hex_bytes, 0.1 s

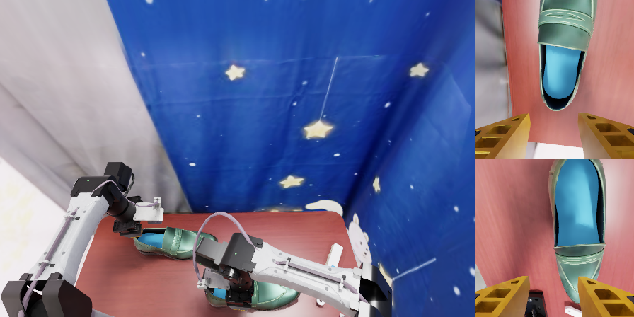R -12 736 147, -2 99 -10, 8 11 99, 40. L -326 711 336, 8 99 10, 9 9 -99, 40. Camera 900, -2 77 64, 100 3 0

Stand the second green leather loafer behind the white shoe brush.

80C7FB813800800800937800800800800800800930
